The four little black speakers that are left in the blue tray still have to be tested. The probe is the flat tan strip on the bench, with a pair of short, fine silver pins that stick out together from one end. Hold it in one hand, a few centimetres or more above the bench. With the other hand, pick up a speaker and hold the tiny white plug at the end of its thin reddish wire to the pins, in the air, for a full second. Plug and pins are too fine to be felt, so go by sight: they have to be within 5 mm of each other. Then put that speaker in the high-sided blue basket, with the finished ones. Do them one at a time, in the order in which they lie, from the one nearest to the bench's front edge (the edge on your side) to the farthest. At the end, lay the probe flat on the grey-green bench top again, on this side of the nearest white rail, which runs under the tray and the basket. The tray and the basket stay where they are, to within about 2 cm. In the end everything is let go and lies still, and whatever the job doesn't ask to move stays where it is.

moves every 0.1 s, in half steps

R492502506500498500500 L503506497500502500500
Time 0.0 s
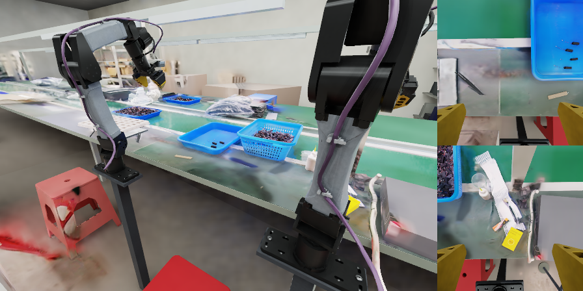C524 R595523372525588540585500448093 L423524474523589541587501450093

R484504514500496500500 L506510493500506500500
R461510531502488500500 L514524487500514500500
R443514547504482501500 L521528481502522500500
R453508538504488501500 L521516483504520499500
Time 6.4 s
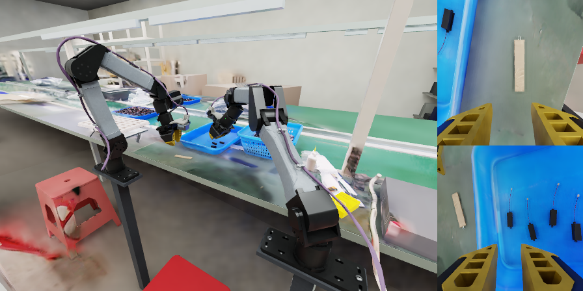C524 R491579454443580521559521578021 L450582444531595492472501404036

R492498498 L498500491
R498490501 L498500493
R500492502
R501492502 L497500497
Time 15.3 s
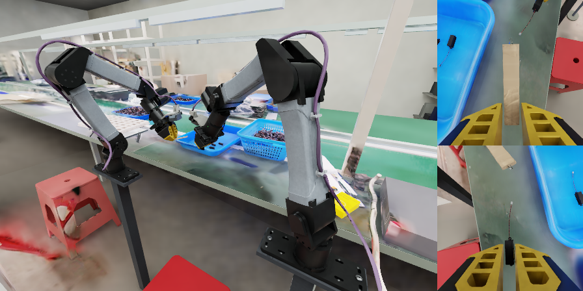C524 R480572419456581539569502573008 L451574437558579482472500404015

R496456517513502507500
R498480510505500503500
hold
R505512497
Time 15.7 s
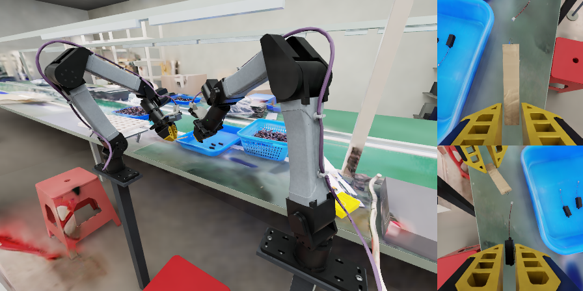C524 R479567421453577544569501573008 L451574437558580482472499404015

R503512497
R503512497
R501512496
R501512496
R501512496
R503510497
R503510497
R503510497
R496512499
R491514502
R486516505
R485518511
R481514512
R479510509
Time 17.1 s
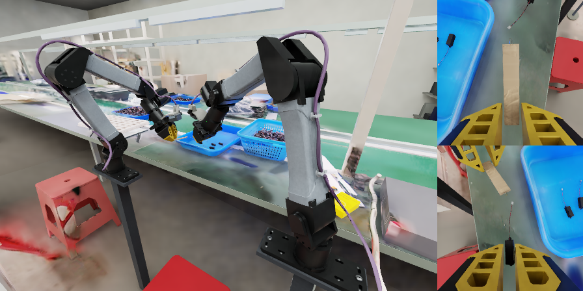C524 R478568422454578543569501573008 L451574437558580482472499404015

R483506504
R487506501
R489506501
R491506502
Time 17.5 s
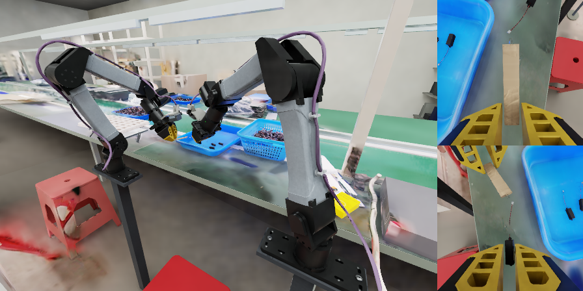C524 R477569422454577543569501573008 L451574437558580482472499404015

R491506502
R494504500
R494504500
hold
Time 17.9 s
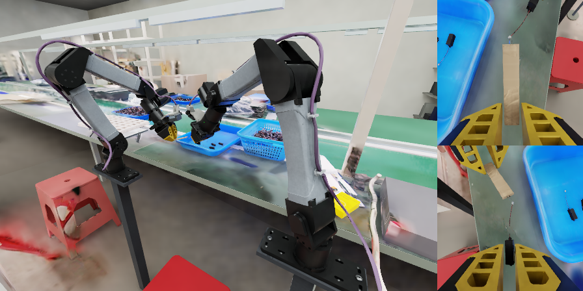C524 R476569423454578543569501573008 L451574437558580483472499404015

hold
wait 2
R498494500
R496488499
R497488497
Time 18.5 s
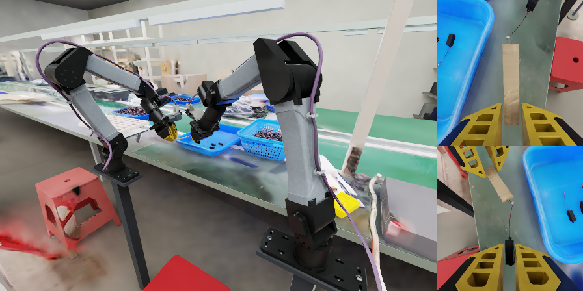C524 R476568423453577543569501573008 L451574437558580482472499404015

R499494496
R501502494
R503502495
R501500496
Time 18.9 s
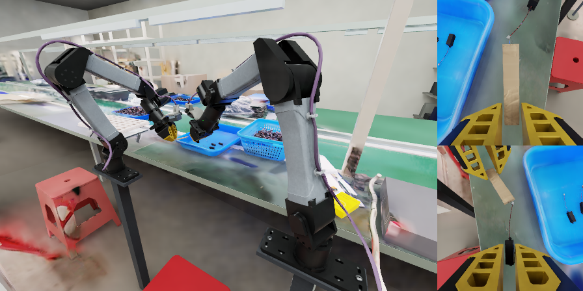C524 R475568423454577543569501573008 L451574437558580483472499404015

R501500496
hold
hold
hold
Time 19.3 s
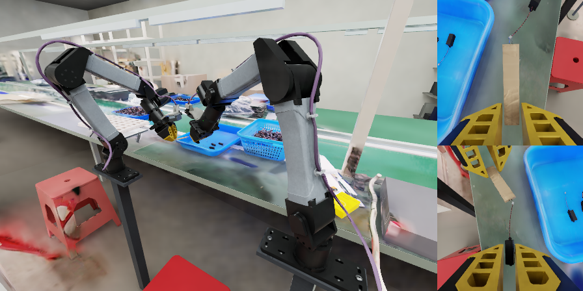C524 R475568423454578542569501573008 L451574437558580483472499404015

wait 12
R507488498
R512480495
R533454494502504500500
R551426493502506500500
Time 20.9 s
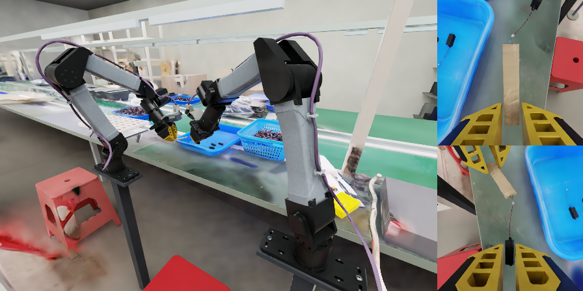C524 R476568421455579541569502572008 L451574437558580483472499404015

R573412504504514501500
R588410518504522501500
R599426525502528499500
R578458516499524498500
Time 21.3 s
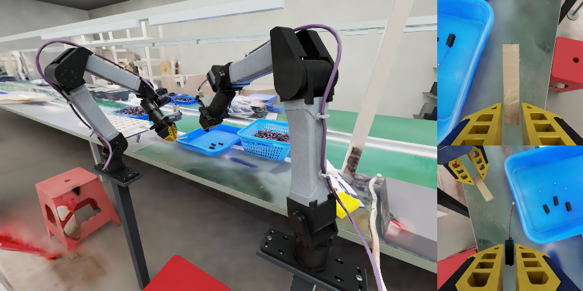C524 R487556425459578547575500566008 L451574437558580483472499404015

R578476518497526497500
R580480525497528497500
R593474538499534498500
R578474534500530500500
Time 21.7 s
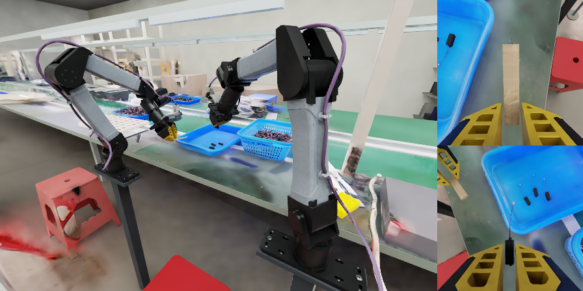C524 R497553429466579551583500555008 L451574437558580483472499404015

R577486536498530500500
R577500538496532499500
R586504545495536497500
R594516553493542496500
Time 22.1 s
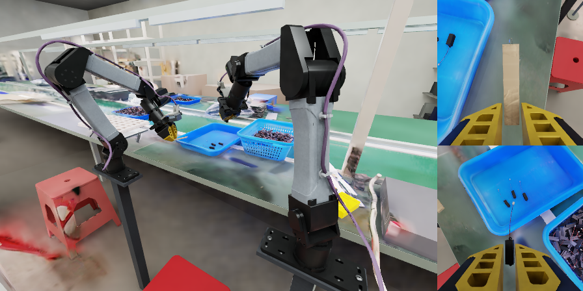C524 R507549435474578556591500542008 L451574437558580483472499404015

R596526553491542496500
R590530550488542497500
R590530550490542498500
R592528550490542498500
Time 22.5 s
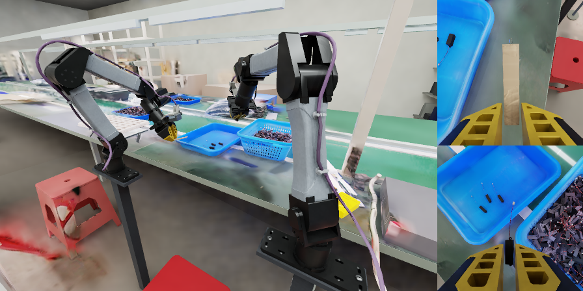C524 R518551444485580558597501524008 L451574437558580483472499404015

R593528549490542498500
R597532548490540498500
R598540546490540498500
R598544546488540497500
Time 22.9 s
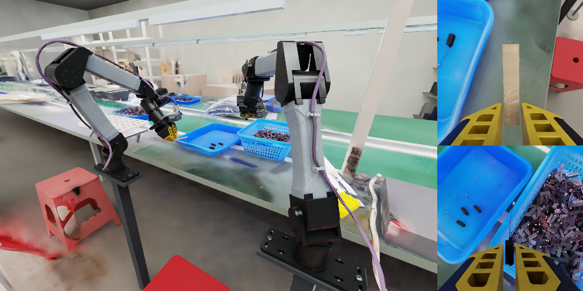C524 R530553452496581559600501506008 L451574437558580483472499404015

R576540532490532498500
R573550529490530498500
R572560525490530498500
R581568537490532498500
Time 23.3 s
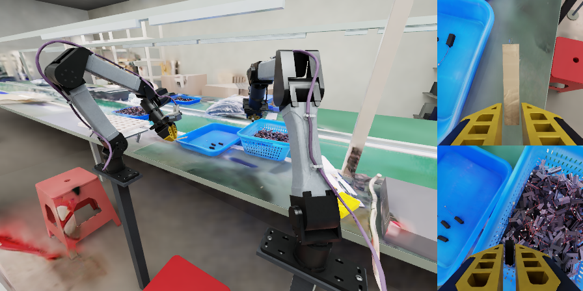C524 R538557458504582557600501492008 L451574437558580483472499404015

R573564529490528498500
R564576523492522498500
R554584514494514499500
R549588517496510499500
